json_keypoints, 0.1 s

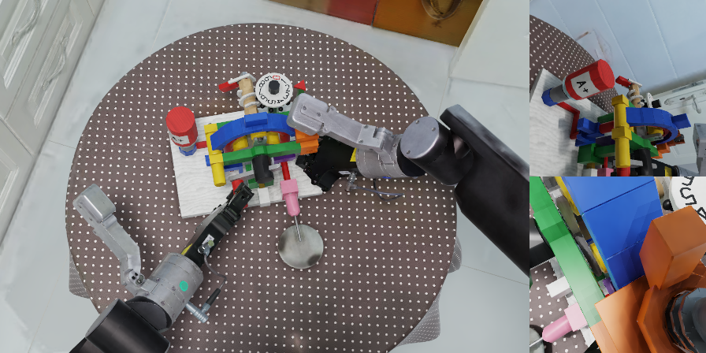R 504 -43 25, 19 63 -75, 96 -27 1, 0. L 417 50 111, 83 -42 -36, 13 -49 86, 16. Camera 123 -6 1075, 32 2 -95, 6 -100 0
{"right": {"points": [481.2, -118.3, 115.0, 494.3, -40.1, 24.4, 513.6, -45.5, 24.7]}, "left": {"points": [317.3, 100.2, 154.7, 419.7, 41.2, 127.0, 415.0, 58.7, 95.9]}}

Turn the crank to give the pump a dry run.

{"right": {"points": [476.8, -120.5, 106.9, 488.4, -43.9, 14.7, 507.6, -49.3, 14.7]}, "left": {"points": [317.1, 101.0, 176.8, 418.5, 45.6, 142.8, 416.1, 55.3, 125.5]}}
